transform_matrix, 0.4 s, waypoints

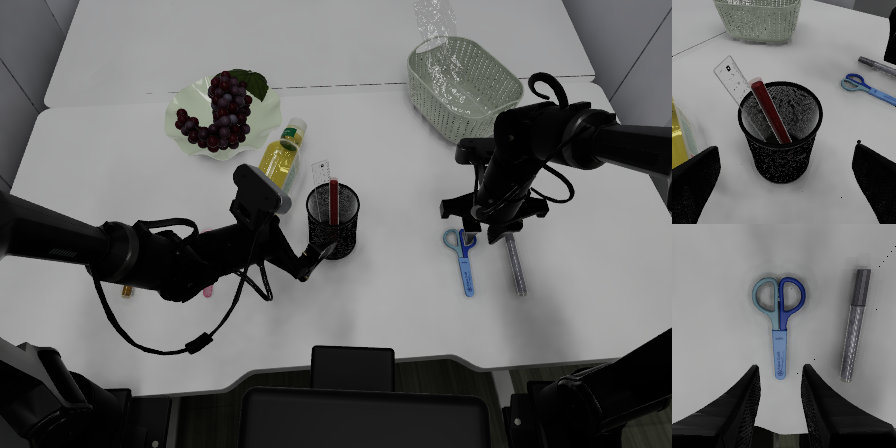R 251 -228 94, 0 0 -100, 1 -100 0, 30. L 250 37 123, 59 -63 -51, -74 -68 -1, 99. Camera -114 -1 697, 54 -1 -84, -1 -100 1
right matrix: 1.000 0.013 -0.002 0.251 0.013 -1.000 -0.001 -0.228 -0.002 0.001 -1.000 0.094; gripper: 0.030
left matrix: 0.341 -0.736 0.585 0.250 -0.378 -0.677 -0.632 0.037 0.861 -0.006 -0.509 0.123; gripper: 0.099

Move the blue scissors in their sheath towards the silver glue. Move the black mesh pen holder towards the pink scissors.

done
